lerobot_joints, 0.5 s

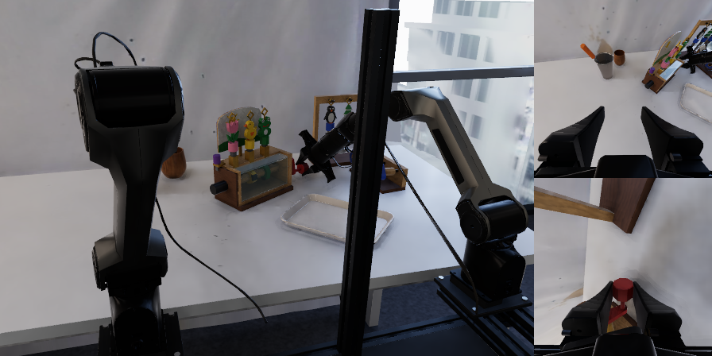R joints 1 141 -103 52 21 24, 601 -148 30, 61 36 -70, -60 -36 -71, 30. L joints 9 58 -39 -40 34 48, 298 285 237, 75 -16 -65, -20 -98 1, 60. Camera -578 232 528, 90 -20 -40, -22 -98 0
{"right_j1.pos": 0.9, "right_j2.pos": 141.1, "right_j3.pos": -103.4, "right_j4.pos": 51.8, "right_j5.pos": 21.5, "right_j6.pos": 23.7, "right_grip.pos": 30, "left_j1.pos": 9.1, "left_j2.pos": 57.9, "left_j3.pos": -39.2, "left_j4.pos": -40.1, "left_j5.pos": 33.5, "left_j6.pos": 47.7, "left_grip.pos": 60}

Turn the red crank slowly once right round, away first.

{"right_j1.pos": -0.1, "right_j2.pos": 135.9, "right_j3.pos": -96.2, "right_j4.pos": 57.0, "right_j5.pos": 21.5, "right_j6.pos": 17.6, "right_grip.pos": 0, "left_j1.pos": 9.1, "left_j2.pos": 57.9, "left_j3.pos": -39.2, "left_j4.pos": -40.1, "left_j5.pos": 33.5, "left_j6.pos": 47.7, "left_grip.pos": 60}
